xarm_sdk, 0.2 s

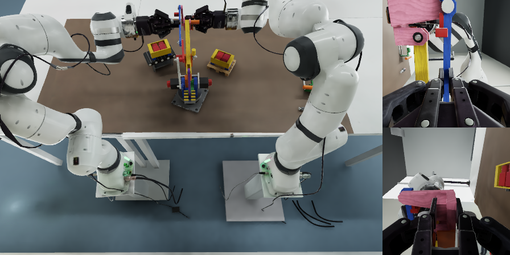R 569 39 287, -3 100 2, 4 2 -100, 27. L 475 82 345, 5 -100 3, -4 3 100, 9. Camera -294 6 982, 42 2 -91, 1 -100 -2
right.set_servo_cartesian([569.0, 39.2, 286.7, -89.1, -2.5, 1.8])
right.set_gripper_position(257)
left.set_servo_cartesian([475.5, 81.9, 345.2, 88.5, -2.1, 2.9])
left.set_gripper_position(88)

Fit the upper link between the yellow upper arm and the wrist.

right.set_servo_cartesian([568.8, 40.0, 288.7, -88.9, -2.5, 1.8])
right.set_gripper_position(0)
left.set_servo_cartesian([477.5, 79.7, 342.2, 89.7, -1.5, 2.8])
left.set_gripper_position(2)
